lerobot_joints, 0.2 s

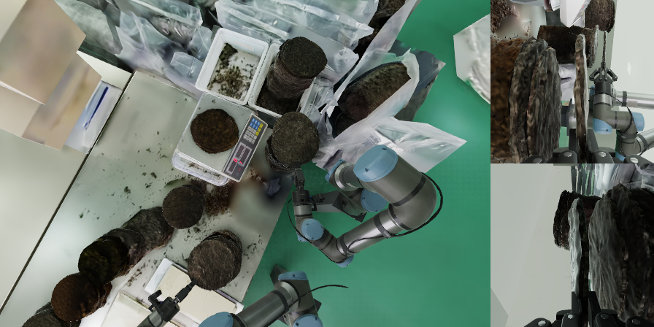R joints -11 -97 -138 -126 43 268, 337 -263 222, 57 -82 0, -4 -2 -100, 9. L joints -45 -135 -80 -137 62 83, 472 392 166, -26 -96 -12, 1 -13 99, 9. Camera 436 23 1415, 8 -15 -99, -86 -50 0
{"right_j1.pos": -10.6, "right_j2.pos": -96.7, "right_j3.pos": -138.0, "right_j4.pos": -126.4, "right_j5.pos": 43.3, "right_j6.pos": 268.1, "right_grip.pos": 11, "left_j1.pos": -44.9, "left_j2.pos": -134.6, "left_j3.pos": -79.8, "left_j4.pos": -136.9, "left_j5.pos": 61.6, "left_j6.pos": 83.2, "left_grip.pos": 10}

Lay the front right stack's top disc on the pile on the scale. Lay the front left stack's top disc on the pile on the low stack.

{"right_j1.pos": -10.6, "right_j2.pos": -96.8, "right_j3.pos": -138.0, "right_j4.pos": -126.3, "right_j5.pos": 43.3, "right_j6.pos": 268.1, "right_grip.pos": 1, "left_j1.pos": -44.9, "left_j2.pos": -134.6, "left_j3.pos": -79.8, "left_j4.pos": -136.9, "left_j5.pos": 61.6, "left_j6.pos": 83.2, "left_grip.pos": 0}
